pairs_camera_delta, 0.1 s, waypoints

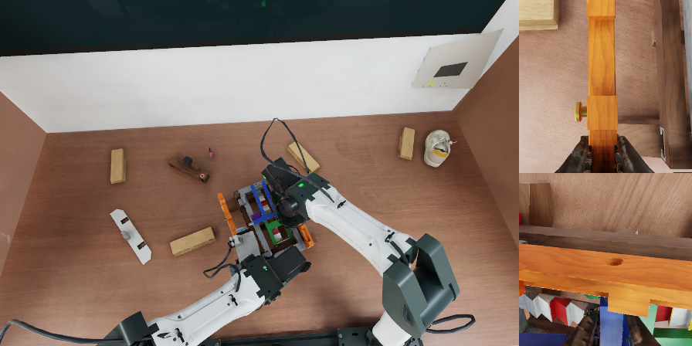R 68 108 792, -10 26 96, 38 90 -21, 12. L -35 236 739, -24 3 97, 92 -31 24, 14. Camera 865, -1 -48 -88

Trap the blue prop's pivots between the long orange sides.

R: position x=-2 y=+2 z=+9 rotation rx=-5.0 ry=+1.6 rz=-1.4 grip=-12 | L: position x=+21 y=-11 z=+3 rotation rx=+2.1 ry=+1.5 rz=-1.4 grip=-14
